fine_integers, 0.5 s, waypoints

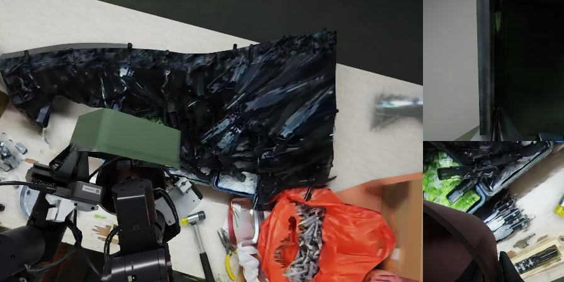R 390 -99 212, 46 3 -89, -55 -77 -31, 14. L 453 26 367, 96 -15 23, 0 -85 -53, 3. Camera 348 -131 890, 27 -8 -96, 19 -97 13
38980,-9903,21200,-27196,9575,-6515,1356,45310,2607,36676,-16453,6323,-21829,306

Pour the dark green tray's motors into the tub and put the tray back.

38960,-9903,21204,-27213,9582,-6495,808,43890,2925,37591,-14769,6096,-22347,0
